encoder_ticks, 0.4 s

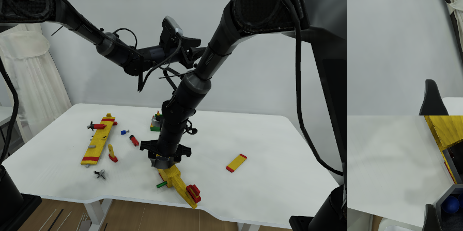R joints 54 123 -58 0 13 48, 220 23 93, 15 25 -96, 15 -96 -22, 46. L joints -30 115 -73 38 -52 -6, 423 -77 398, 47 -87 11, -80 -48 -37, 40. Camera -175 -57 511, 85 9 -52, 11 -99 0
2666,3444,1390,2048,2200,2592,46,1708,3354,1219,2485,1452,1984,40

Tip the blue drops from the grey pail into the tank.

2669,3452,1389,2035,2188,2605,0,1708,3354,1219,2485,1452,1984,41
